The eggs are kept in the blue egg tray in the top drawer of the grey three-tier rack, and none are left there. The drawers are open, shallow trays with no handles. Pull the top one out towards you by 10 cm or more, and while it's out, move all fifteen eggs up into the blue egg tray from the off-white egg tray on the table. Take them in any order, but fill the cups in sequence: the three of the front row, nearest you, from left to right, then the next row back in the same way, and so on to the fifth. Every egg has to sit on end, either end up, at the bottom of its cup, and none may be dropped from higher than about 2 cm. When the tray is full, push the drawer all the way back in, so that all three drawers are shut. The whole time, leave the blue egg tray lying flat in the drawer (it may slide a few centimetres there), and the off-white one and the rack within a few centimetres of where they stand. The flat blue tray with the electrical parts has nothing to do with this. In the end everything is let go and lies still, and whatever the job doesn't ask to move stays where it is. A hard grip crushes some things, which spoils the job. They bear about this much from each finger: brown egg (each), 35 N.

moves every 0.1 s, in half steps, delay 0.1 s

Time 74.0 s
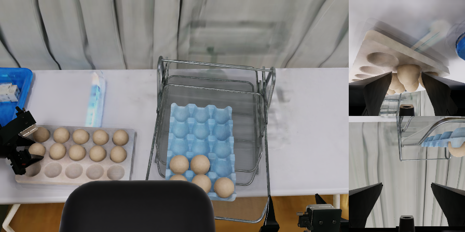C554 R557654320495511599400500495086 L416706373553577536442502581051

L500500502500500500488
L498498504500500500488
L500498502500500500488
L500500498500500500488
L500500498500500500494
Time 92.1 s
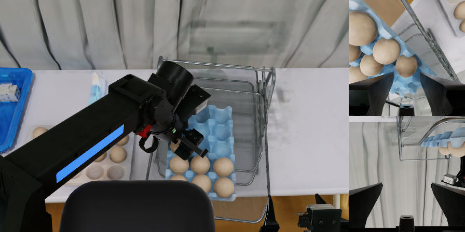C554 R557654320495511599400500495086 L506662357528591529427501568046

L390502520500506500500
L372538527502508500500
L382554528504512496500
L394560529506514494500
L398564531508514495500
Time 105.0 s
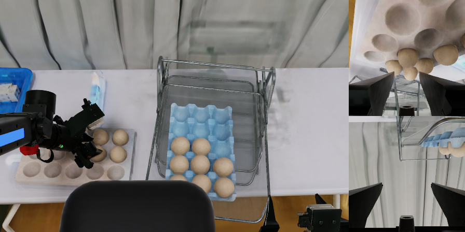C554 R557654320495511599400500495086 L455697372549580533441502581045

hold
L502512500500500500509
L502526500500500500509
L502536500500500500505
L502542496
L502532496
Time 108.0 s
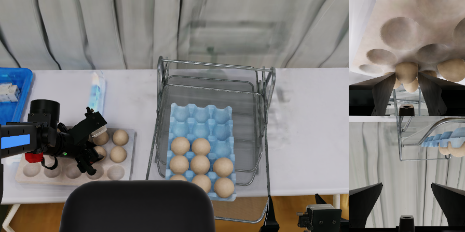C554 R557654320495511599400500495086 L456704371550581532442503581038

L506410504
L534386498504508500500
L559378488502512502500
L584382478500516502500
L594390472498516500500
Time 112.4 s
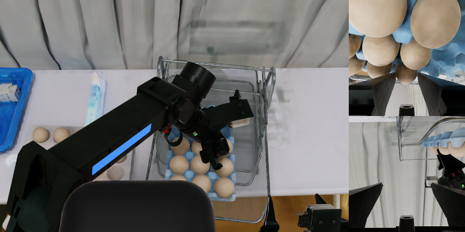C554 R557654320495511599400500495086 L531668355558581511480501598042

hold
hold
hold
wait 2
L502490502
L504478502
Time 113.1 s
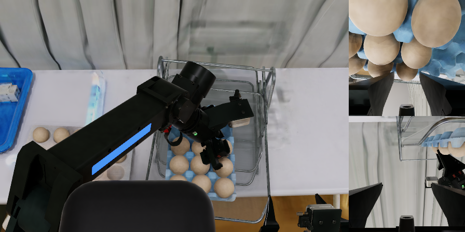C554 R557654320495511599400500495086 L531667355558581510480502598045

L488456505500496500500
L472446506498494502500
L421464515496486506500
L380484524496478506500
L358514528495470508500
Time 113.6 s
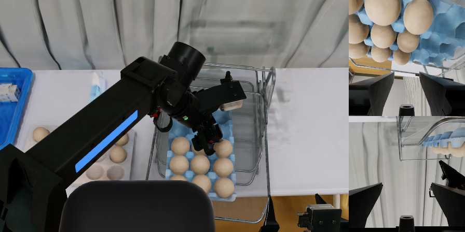C554 R557654320495511599400500495086 L519657358556582514472503596045

L362526531495468508500
L369536533497464510500
L373544533497462510500
L383568534497460510500
L395588535497460510500
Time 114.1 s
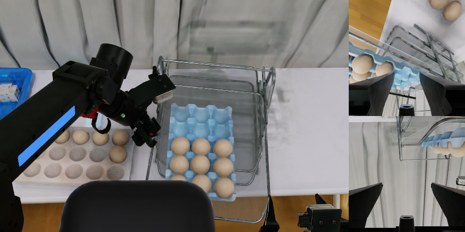C554 R557654320495511599400500495086 L486667365545586525445504583045

L418608530497462510500
L432618529497462510500
L450612525497470508500
L460596521500476506500
L473564518502484504500
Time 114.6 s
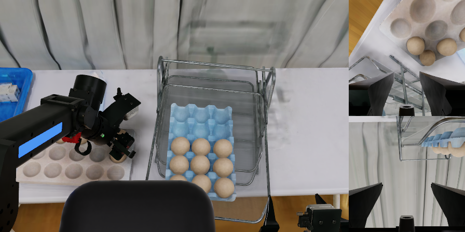C554 R557654320495511599400500495086 L471692370532589531426503567045

L481544511502490504500
L490522505502496504500
L494512502
L494508500
L496508500
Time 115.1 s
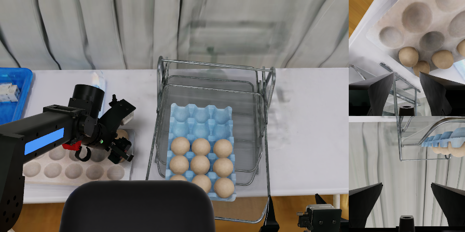C554 R557654320495511599400500495086 L470696371530589533423502564045

L496508500
L496508500
L496506500
L498504500
hold
hold
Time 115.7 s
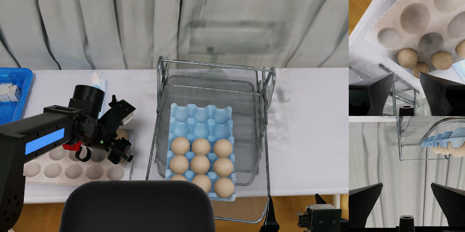C554 R557654320495511599400500495086 L469697371529590533423501564045

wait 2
L500516498500500500509
L500530498500500500509
L500540498500500500505
L500538500
L500526504
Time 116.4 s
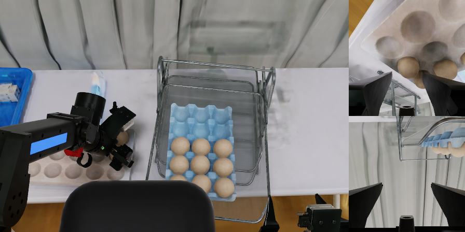C554 R557654320495511599400500495086 L469704371529590533423501564053

L500516504
L500506504
hold
hold
hold
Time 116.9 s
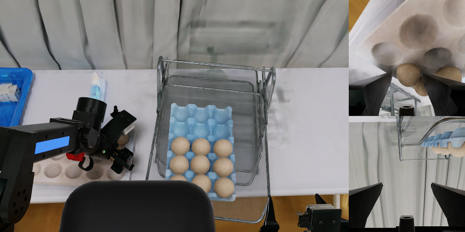C554 R557654320495511599400500495086 L469706371529590533423501564053

L500500500500498500494
L500500500500498500494
L500500500500500500488
L500498500500500498488
L502500500500500500488
L502500498500500500488
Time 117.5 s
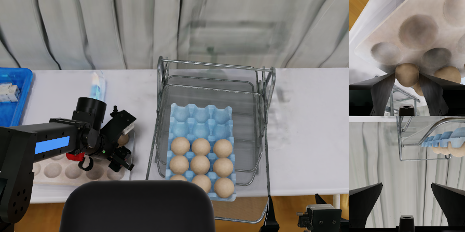C554 R557654320495511599400500495086 L469706371528590534423501563040

L502500498500500500494
L502500500500500500494
L502488502500500500494
L502478502500500500504
L502448502
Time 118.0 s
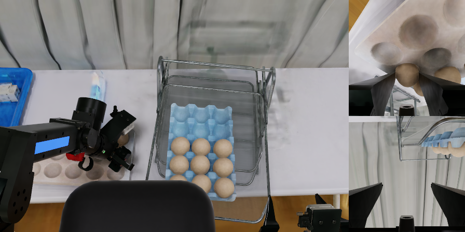C554 R557654320495511599400500495086 L469706371528590533423501563040

L504418506
L520390505
L532378498
L549376491
L557376490
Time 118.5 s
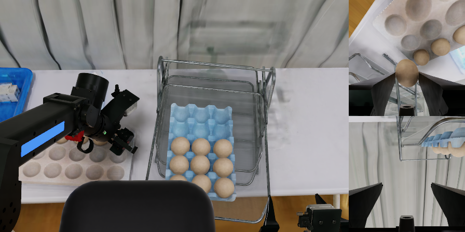C554 R557654320495511599400500495086 L475682372529590534423500564040

L563382488
L565386488498496500500
L585416486
L603448485
L597490485494496502500
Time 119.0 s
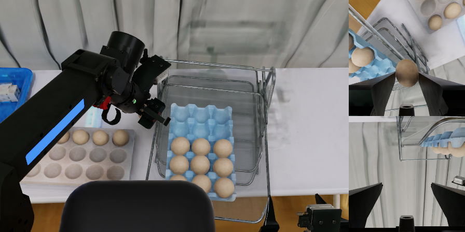C554 R557654320495511599400500495086 L495658370529589535423500564040

L581510488496496502500
L548510495
L530504502
L512496505
L504496504
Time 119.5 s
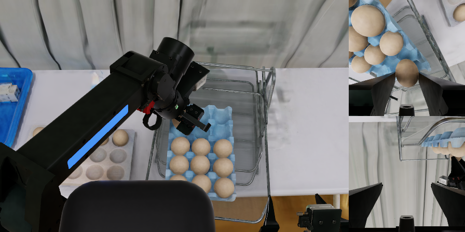C554 R557654320495511599400500495086 L508661368528590533422501563040

L500496504
L500496504
L498496504
L500494504
L500496504
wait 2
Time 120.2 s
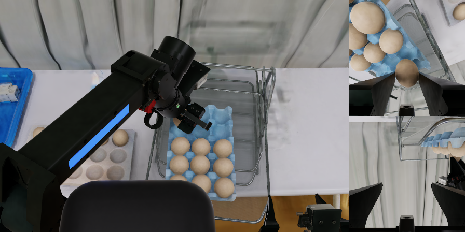C554 R557654320495511599400500495086 L508660368528590534422501562040

hold
L498516500
L498534500
L500544500
L500538504
L500522506
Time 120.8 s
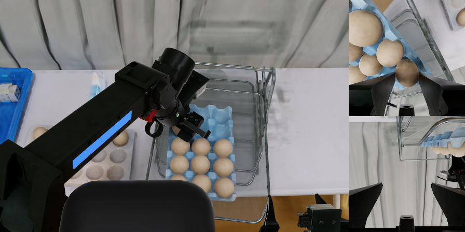C554 R557654320495511599400500495086 L508669368527590533422501562040

L500514502
hold
L502496502
hold
hold
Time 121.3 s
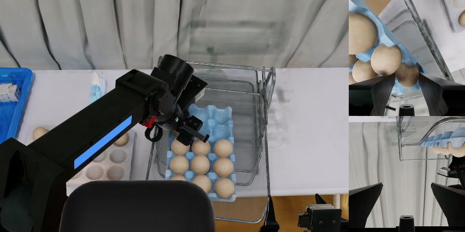C554 R557654320495511599400500495086 L508671368527590534422500562040

hold
hold
L500498500500500500514
L500498500500500500506
hold
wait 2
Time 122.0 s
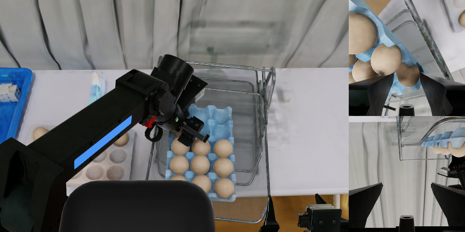C554 R557654320495511599400500495086 L508671368527590534422500562046

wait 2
L502486500
L502474502
L481460507
L460454505498502500500
L411486512498504500500
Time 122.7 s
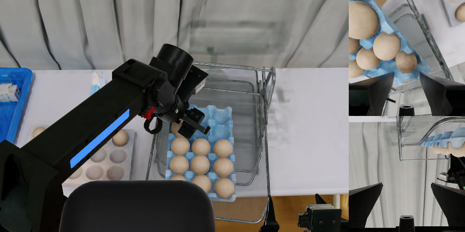C554 R557654320495511599400500495086 L506663370528590534421501562046

L376514518500506500500
L362544523502508500500
L368556523504512498500
L376554524504516496500
L378552526506516496500
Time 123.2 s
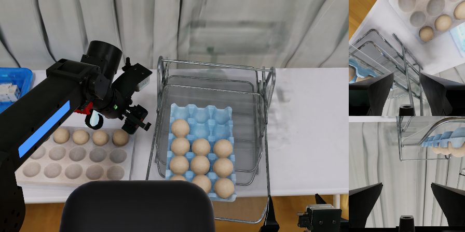C554 R557654320495511599400500495086 L473671375531589534424502565046

L378556524506516496500
L378564522504516496500
L378568520502516496500
L380568518502516496500
L382564520502514496500
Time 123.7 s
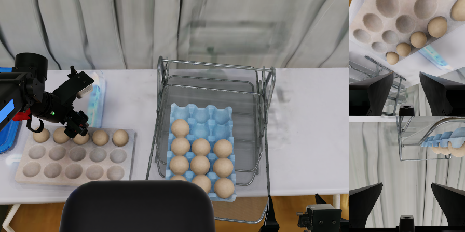C554 R557654320495511599400500495086 L441684381536587534429501570046

L382562518502514496500
L399558513500512496500
L415552508498510494500
L450536503498508494500
L472524496498506496500
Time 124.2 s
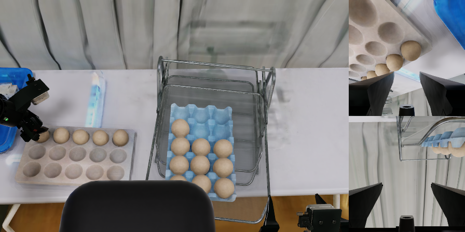C554 R557654320495511599400500495086 L416696387538585535433500574046

L494514496498506496500
L506510494498504496500
L509510493496502496500
L507510492496502496500
L507510490496502496500
L507510492496502496500
